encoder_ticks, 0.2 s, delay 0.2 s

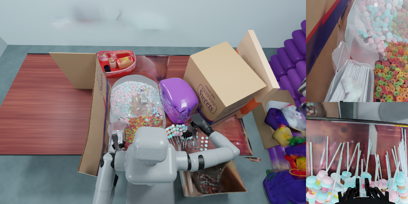R joints 34 65 -62 -95 -46 -64 51, 279 -300 82, -19 16 -97, -6 98 17, 11. L joints 62 11 4 -132 -23 20 29, 211 276 107, 67 22 -71, 30 -95 0, 70. Camera -140 4 1467, 48 -1 -87, 1 -100 2
2430,2787,1345,965,1528,1321,2628,11,2752,2174,2098,541,1792,2280,2375,70

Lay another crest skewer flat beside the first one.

2466,2792,1297,967,1523,1335,2605,12,2752,2174,2098,541,1792,2280,2375,70
